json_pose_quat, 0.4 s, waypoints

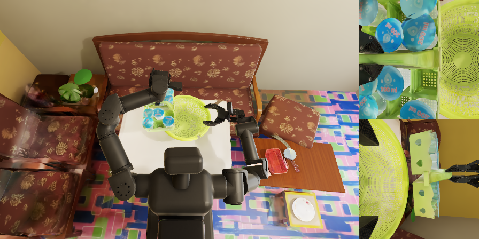R 492 -123 235, 13 97 -19, 99 -14 -2, 108. L 501 154 341, -3 16 -99, -100 -6 2, 17. Camera -119 1 1333, 46 1 -89, 3 -100 0
{"right": {"position": [0.492, -0.123, 0.235], "rotation": [0.422, -0.588, -0.501, -0.474], "gripper": 0.108}, "left": {"position": [0.501, 0.154, 0.341], "rotation": [0.049, -0.726, 0.683, 0.065], "gripper": 0.017}}

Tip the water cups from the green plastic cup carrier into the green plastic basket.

{"right": {"position": [0.509, -0.048, 0.224], "rotation": [0.468, -0.524, -0.559, -0.440]}, "left": {"position": [0.504, 0.060, 0.352], "rotation": [0.047, -0.728, 0.682, 0.052], "gripper": 0.000}}
